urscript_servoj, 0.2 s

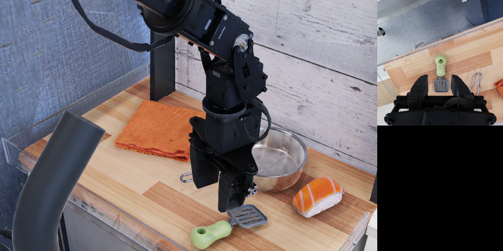R joints -7 1 39 0 50 11, 238 -31 73, -3 0 -100, 31 95 -1, 35. Camera -97 -271 445, 62 52 -59, 64 -77 0
servoj([-0.1293, 0.0143, 0.6850, 0.0035, 0.8697, 0.1868])
rq_move(80)

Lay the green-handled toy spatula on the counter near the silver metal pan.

servoj([-0.1237, 0.0026, 0.6760, -0.0108, 0.8776, 0.2021])
rq_move(75)
